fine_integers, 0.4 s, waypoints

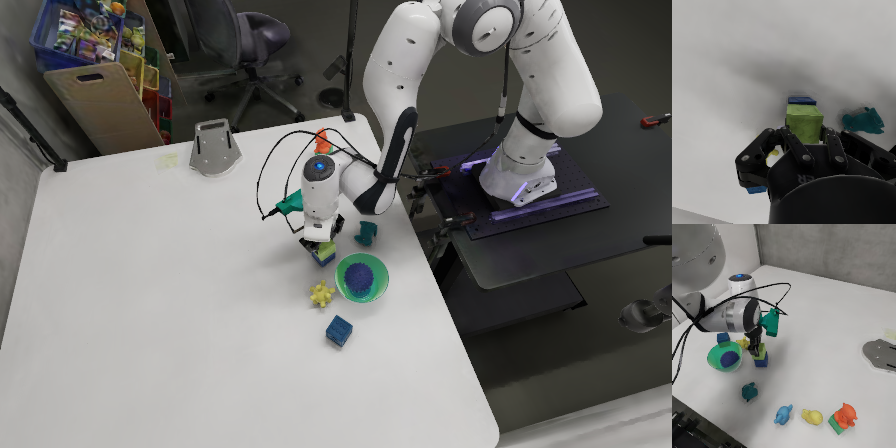R 570 29 89, 0 0 -100, -92 -40 0, 48. Camera 679 550 1040, -15 -52 -84, -96 27 0
57044,2875,8864,26258,-17178,26,4847

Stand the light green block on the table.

63791,4096,11391,25310,-18631,-52,874
